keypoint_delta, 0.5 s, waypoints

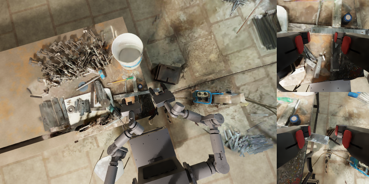R 185 1375 180, -18 80 58, 92 -6 38, 106. L -86 1375 54, -8 90 44, 98 0 18, 106. Camera 1420, 0 100 9, 100 0 0

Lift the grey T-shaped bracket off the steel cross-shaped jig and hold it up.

R506500500502504497500500501 L484500500499504495500504492
